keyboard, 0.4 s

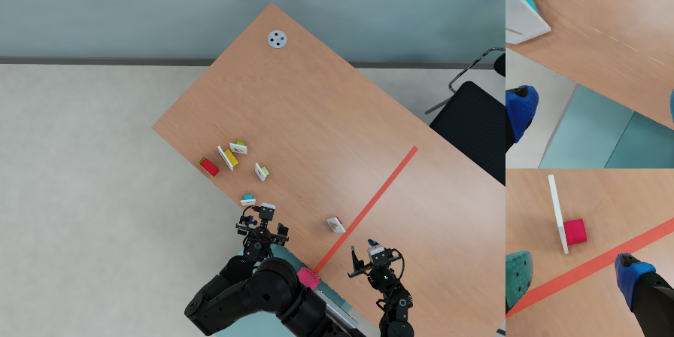R 345 1105 -60, -26 65 72, 94 -1 35, 51. L 43 1147 13, 16 90 41, 97 -5 -25, 83. Camera 1277, 0 99 17, 100 0 0

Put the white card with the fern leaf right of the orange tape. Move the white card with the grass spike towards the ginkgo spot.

R> a19 f12 w23 k5 q7 x7 L> a42 r19 w22 k3 q10 j1 x1
